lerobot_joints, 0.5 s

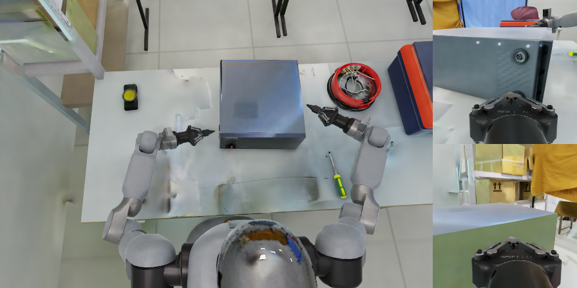R joints -46 57 40 49 18 10 -81, 579 -354 136, 61 79 -12, 79 -61 0, 0. L joints 52 -59 -10 -71 -17 -2 63, 512 64 56, 26 -91 -32, -96 -28 0, 0. Camera 65 59 1228, 31 -1 -95, -5 -100 -1
{"right_j1.pos": -45.8, "right_j2.pos": 57.1, "right_j3.pos": 40.1, "right_j4.pos": 49.0, "right_j5.pos": 18.3, "right_j6.pos": 10.1, "right_j7.pos": -80.9, "right_grip.pos": 0, "left_j1.pos": 52.4, "left_j2.pos": -59.1, "left_j3.pos": -9.8, "left_j4.pos": -70.9, "left_j5.pos": -16.5, "left_j6.pos": -2.3, "left_j7.pos": 62.8, "left_grip.pos": 0}

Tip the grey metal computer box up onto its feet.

{"right_j1.pos": -53.8, "right_j2.pos": 53.7, "right_j3.pos": 37.2, "right_j4.pos": 52.6, "right_j5.pos": 30.0, "right_j6.pos": 14.5, "right_j7.pos": -83.3, "right_grip.pos": 0, "left_j1.pos": 50.2, "left_j2.pos": -60.5, "left_j3.pos": -8.5, "left_j4.pos": -66.7, "left_j5.pos": -15.2, "left_j6.pos": -3.6, "left_j7.pos": 63.0, "left_grip.pos": 0}
